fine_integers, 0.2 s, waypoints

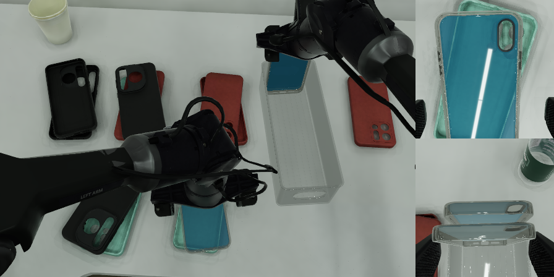R 523 -134 143, 54 8 -84, 12 -99 -2, 74. L 275 -4 50, 10 1 -99, 21 -98 1, 99. Camera 20 -28 691, 50 4 -86, 8 -100 0
52324,-13438,14344,-29612,-1763,-8708,7431,27526,-354,4995,31189,3378,1625,9852

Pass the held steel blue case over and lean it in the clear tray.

52509,-13749,13453,-29792,-1669,-8467,6392,27348,0,3936,31300,3406,1523,9980
